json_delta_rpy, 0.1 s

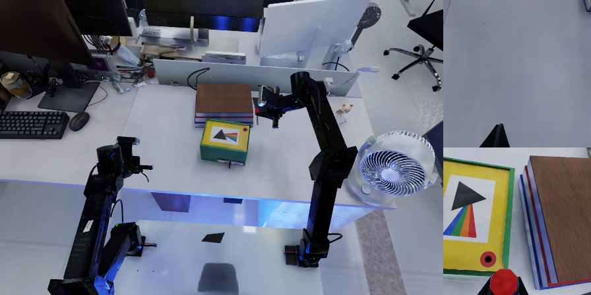R 471 -118 210, 16 75 -65, 99 -8 15, 16. L 263 321 156, 70 0 -71, -1 -100 -1, 0. Camera -137 9 932, 52 1 -85, 5 -100 2

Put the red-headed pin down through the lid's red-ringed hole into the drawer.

{"right": {"position": {"x": -2.5, "y": 5.5, "z": 3.0}, "rotation": {"roll": 1.6, "pitch": 1.3, "yaw": 0.1}, "grip": 0.00}}
